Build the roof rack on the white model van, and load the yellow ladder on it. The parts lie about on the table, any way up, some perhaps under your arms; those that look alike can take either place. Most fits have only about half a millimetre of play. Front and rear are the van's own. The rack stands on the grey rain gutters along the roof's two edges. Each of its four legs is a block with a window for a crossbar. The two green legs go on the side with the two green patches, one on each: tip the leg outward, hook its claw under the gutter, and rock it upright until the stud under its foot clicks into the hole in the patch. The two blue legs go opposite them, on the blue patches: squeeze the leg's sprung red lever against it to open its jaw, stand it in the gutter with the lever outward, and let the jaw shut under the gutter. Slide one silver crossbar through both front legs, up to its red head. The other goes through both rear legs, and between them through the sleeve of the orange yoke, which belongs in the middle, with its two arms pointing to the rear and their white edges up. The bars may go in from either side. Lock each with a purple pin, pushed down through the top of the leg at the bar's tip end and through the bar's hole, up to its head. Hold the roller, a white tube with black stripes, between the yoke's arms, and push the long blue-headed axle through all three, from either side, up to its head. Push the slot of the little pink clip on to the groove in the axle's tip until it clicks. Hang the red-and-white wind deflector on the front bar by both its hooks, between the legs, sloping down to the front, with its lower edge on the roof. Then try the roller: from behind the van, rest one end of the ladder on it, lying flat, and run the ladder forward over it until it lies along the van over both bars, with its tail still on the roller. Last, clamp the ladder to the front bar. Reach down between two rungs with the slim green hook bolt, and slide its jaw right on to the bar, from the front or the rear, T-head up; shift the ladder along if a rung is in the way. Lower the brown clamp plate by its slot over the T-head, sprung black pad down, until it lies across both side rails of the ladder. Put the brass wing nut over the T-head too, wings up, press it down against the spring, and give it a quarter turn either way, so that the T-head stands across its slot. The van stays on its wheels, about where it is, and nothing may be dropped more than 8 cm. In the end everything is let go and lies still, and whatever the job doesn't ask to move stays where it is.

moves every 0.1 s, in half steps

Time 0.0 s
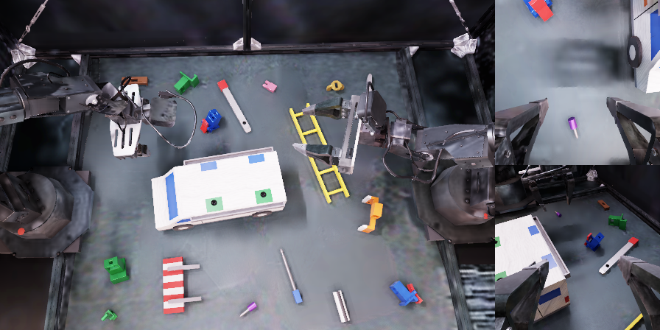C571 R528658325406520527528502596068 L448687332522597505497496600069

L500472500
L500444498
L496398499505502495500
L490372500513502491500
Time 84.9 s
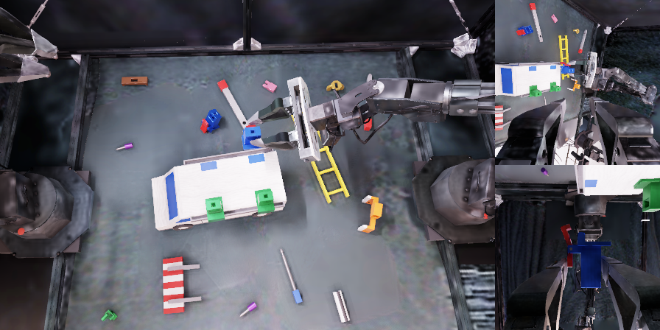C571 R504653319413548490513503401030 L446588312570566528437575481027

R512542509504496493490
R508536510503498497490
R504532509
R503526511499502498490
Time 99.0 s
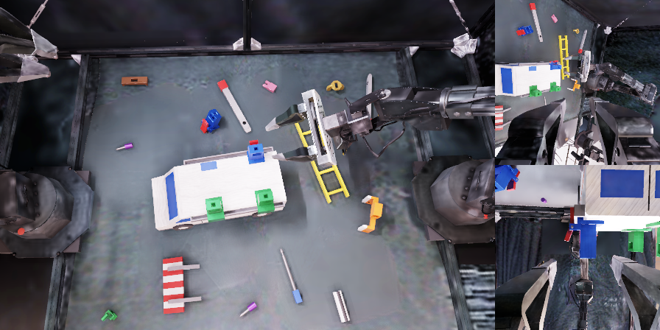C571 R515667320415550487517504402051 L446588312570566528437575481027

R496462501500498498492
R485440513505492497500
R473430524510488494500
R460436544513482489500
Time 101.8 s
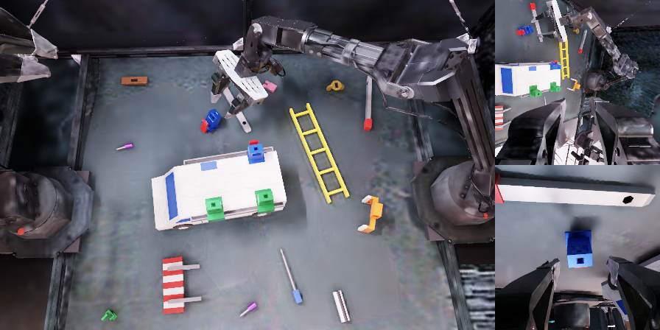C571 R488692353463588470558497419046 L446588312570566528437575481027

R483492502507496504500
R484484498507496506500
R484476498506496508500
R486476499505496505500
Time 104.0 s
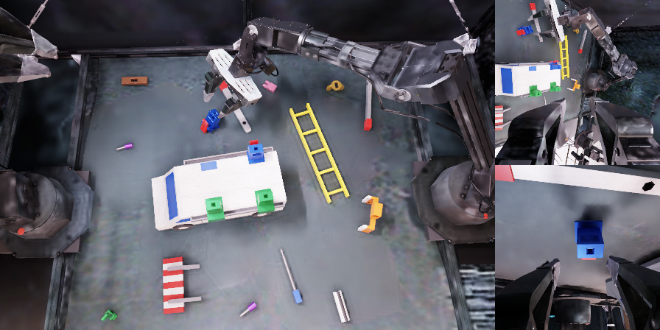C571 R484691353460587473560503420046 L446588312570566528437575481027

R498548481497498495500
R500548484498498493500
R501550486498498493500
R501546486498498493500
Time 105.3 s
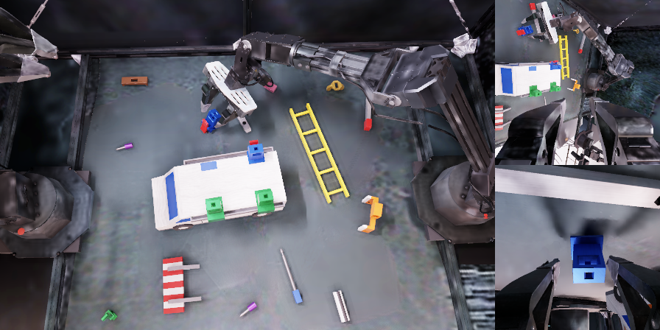C571 R481699350461588472560502420046 L446588312570566528437575481027

R503514495
R503508497
R504506499
hold
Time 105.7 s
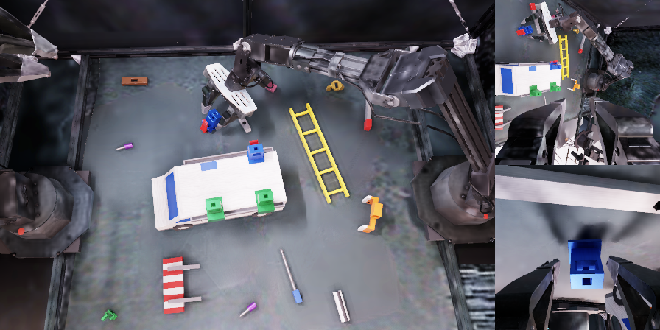C571 R482700350461588472560501420046 L446588312570566528437575481027

hold
R502502500500500498460
R500502500500500500460
R500500500500500500469
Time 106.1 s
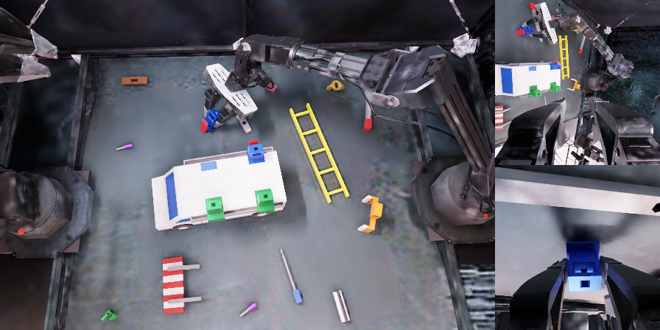C571 R482700350462588472560501420027 L446588312570566528437575481027

R498498501500500500473
R500500500500500500473
R498498500500500500473
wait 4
R496472499
R493442496500500502490
R466410477501498515490
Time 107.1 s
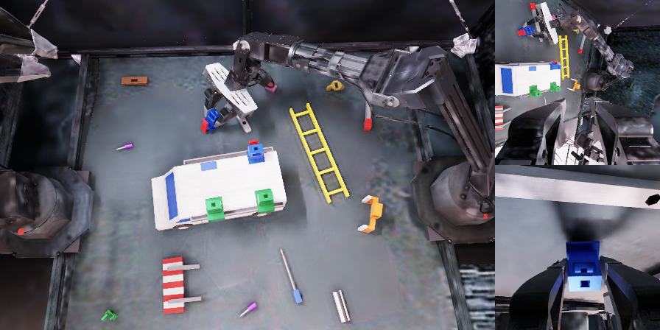C571 R482698349463588470560499420027 L446588312570566528437575481027

R442386459501500529490
R419374437499500539490
R411376425497502545490
R414382421495504544490
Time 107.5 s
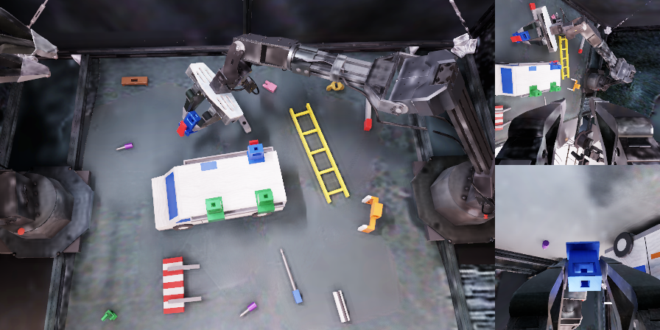C571 R469683338447579469559508420027 L446588312570566528437575481027

R419380420493504544490
R428384416491506543490
R434384416489506543490
R441380415488510542490
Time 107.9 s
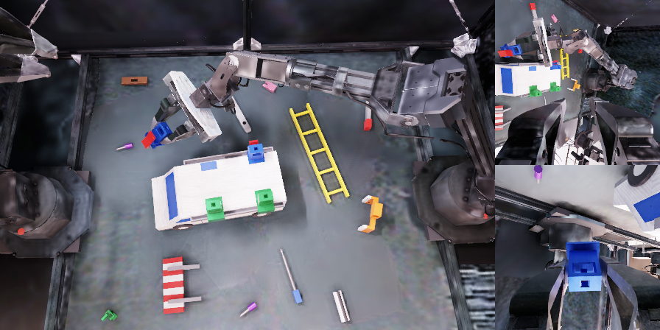C571 R457669325431565467554516417027 L446588312570566528437575481027

R445376414486510540490
R452374412484514539490
R460374412482516539490
R469374410478520538490
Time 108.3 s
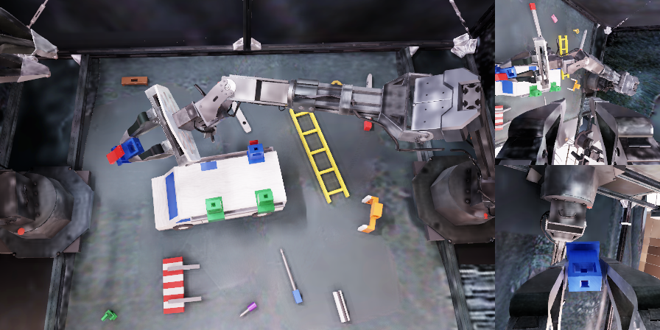C571 R447650308415542468542517411027 L446588312570566528437575481027

R474376411475522535490
R488388417472526528490
R497400419470530523490
R510422426469532515490
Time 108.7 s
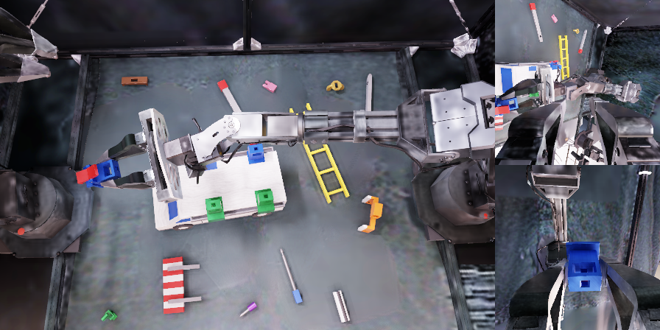C571 R444636292406524477525506403027 L446588312570566528437575481027

R521444431467532508490
R533472440469534499490
R542490445471534491490
R550514455475532486490
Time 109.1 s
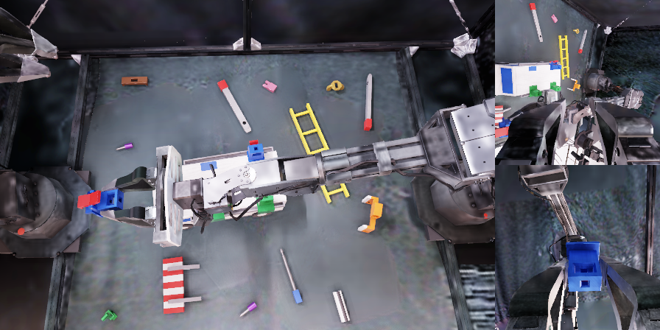C571 R448635281403524492505488401027 L446588312570566528437575481027

R556526458478528480490
R546522472483522484490
R546528478488520483490
R550532479490518481490
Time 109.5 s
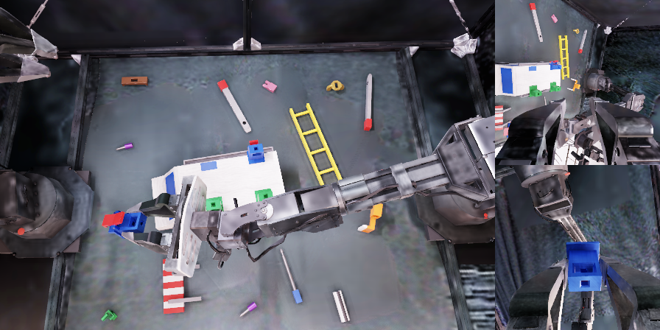C571 R456642275406535502490478403027 L446588312570566528437575481027

R555536477491516479490
R559538471493514478490
R562542474493512478490
R562544476495512478490
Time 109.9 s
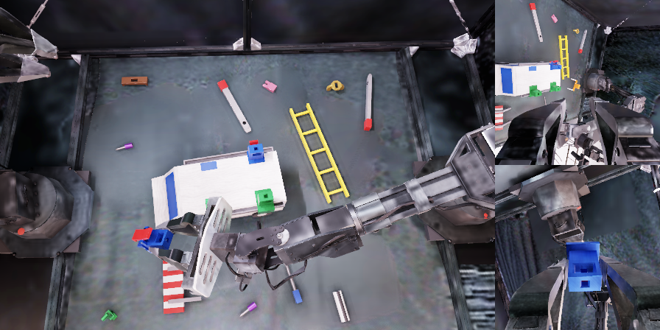C571 R464651270412547508479476405027 L446588312570566528437575481027

R545528484498510485490
R547528487498508483490
R555534487499508479490
R564540483499510477490
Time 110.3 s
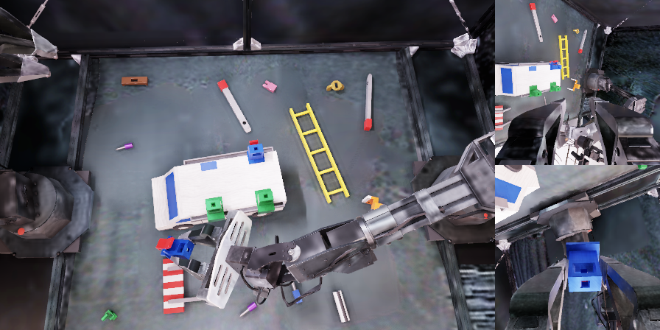C571 R473660267420559513469478408027 L446588312570566528437575481027

R551530484498506483490
R553530486500506484490
R559534488501506480490
R567542486502508476490
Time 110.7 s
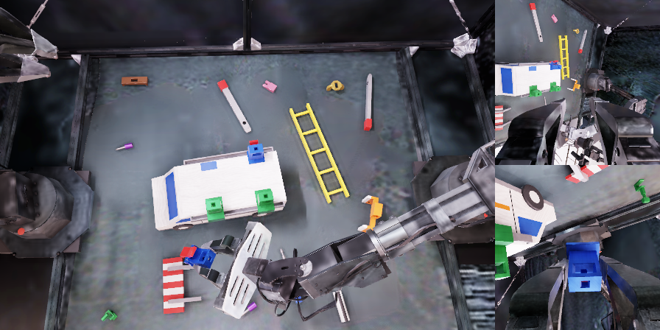C571 R483668264429569516462481409027 L446588312570566528437575481027

R553528486500504482490
R554528489502504482490
R562532493503504480490
R573542489504504476490
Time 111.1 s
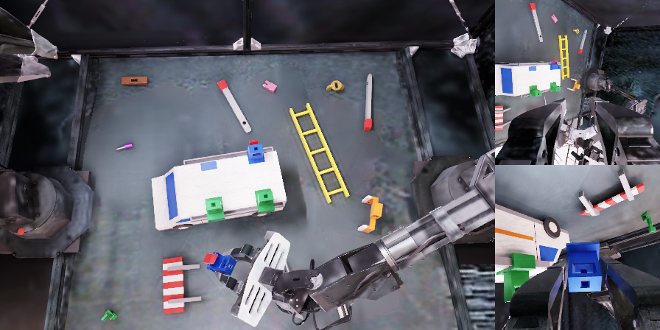C571 R492675261439577519457487411027 L446588312570566528437575481027

R556528489502502482490
R555528493504502483490
R563534495505502479490
R569540496506504477490
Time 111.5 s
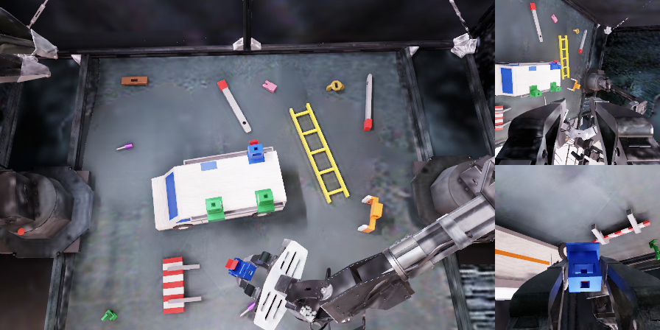C571 R502681259449583521453494412027 L446588312570566528437575481027

R557532495505502481490
R539534499503500488490
R524538504502500492490
R517540504503500495490
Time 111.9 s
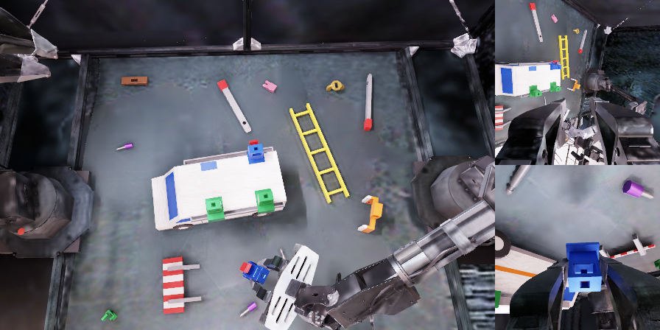C571 R508686258454586522452497412027 L446588312570566528437575481027

R517540506503500495490
R516536504503500495490
R514532503503500495490
R512528503
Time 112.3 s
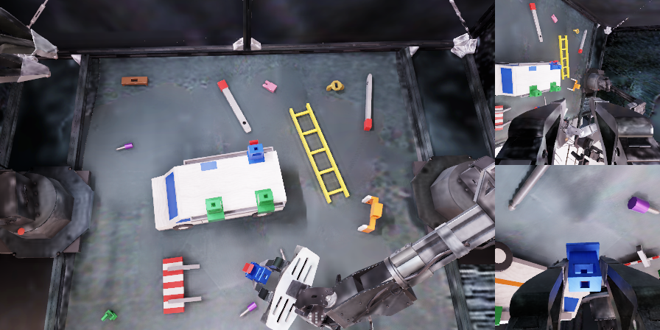C571 R509690258456587523452498412027 L446588312570566528437575481027

R514528503
R512526503
R514528503503498495490
R511522505
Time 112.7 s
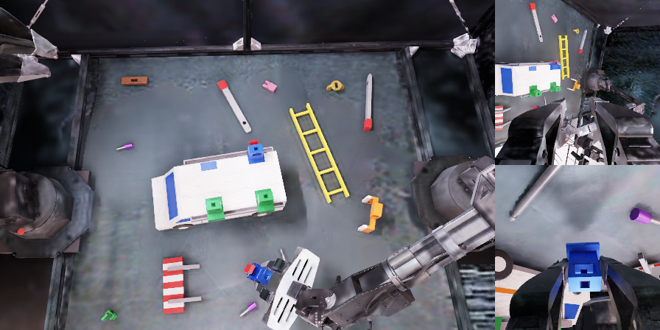C571 R510693258457587523452499412027 L446588312570566528437575481027

R511516507
R509512504
R509510504
R509512504
R509512504
